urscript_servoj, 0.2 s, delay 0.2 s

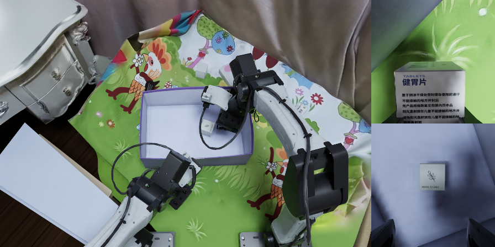R joints 14 102 83 -60 -17 -54, 348 -57 138, 11 32 -94, 94 -35 -1, 63. L joints -35 53 29 -44 1 8, 162 79 74, 29 -23 -93, -68 -74 -3, 33. Camera -33 51 928, 42 0 -91, -1 -100 -1
servoj([0.2474, 1.7794, 1.4439, -1.0406, -0.2901, -0.9372]) # right
rq_move(90) # right
servoj([-0.6041, 0.9269, 0.5073, -0.7682, 0.0220, 0.1387]) # left
rq_move(170) # left

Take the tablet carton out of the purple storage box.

servoj([0.2474, 1.7794, 1.4396, -1.0406, -0.2890, -0.9366]) # right
rq_move(93) # right
servoj([-0.6029, 1.0149, 0.3521, -0.5850, 0.0755, 0.2376]) # left
rq_move(177) # left
